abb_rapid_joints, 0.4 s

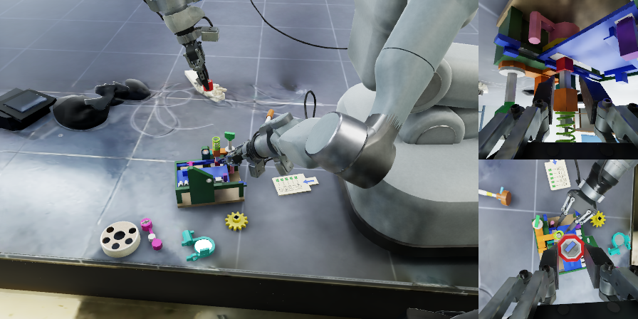R joints 20 61 -65 77 13 45 -85, 440 -64 346, -33 16 -93, 0 99 17, 27. L joints 24 -56 73 -91 118 1 35, 403 -31 103, 60 -47 -64, 62 79 0, 27. Camera 368 863 873, -1 -76 -65, -100 2 0
T_ROB_R: MoveAbsJ [20.4,61.5,-64.9,76.5,12.6,44.9,-84.9], vmax, fine, tool0;
T_ROB_R: g_MoveTo 26.8;
T_ROB_L: MoveAbsJ [24.1,-55.9,73.2,-91.5,118.5,1.5,34.8], vmax, fine, tool0;
T_ROB_L: g_MoveTo 27.3;

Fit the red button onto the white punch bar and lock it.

T_ROB_R: MoveAbsJ [23.4,70.1,-74.9,74.7,5.6,43.7,-80.8], vmax, fine, tool0;
T_ROB_R: g_MoveTo 0.0;
T_ROB_L: g_MoveTo 27.5;
